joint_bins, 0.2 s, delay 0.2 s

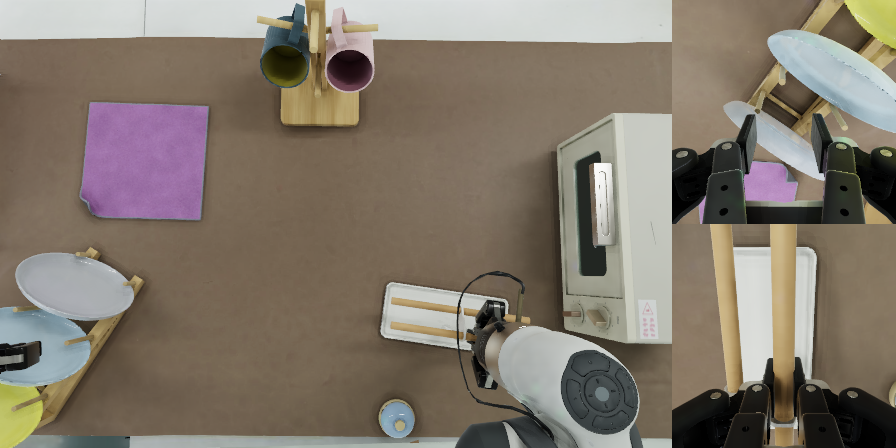R joints -3 -33 27 -155 17 125 110, 336 -256 120, 0 0 -100, -99 15 0, 14. L joints -30 -45 22 -146 15 103 161, 334 423 237, 1 0 -100, -10 100 0, 42. Camera 436 -18 875, 12 -1 -99, 0 -100 1

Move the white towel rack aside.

128 127 128 129 128 127 128 0 128 128 128 128 128 128 128 123
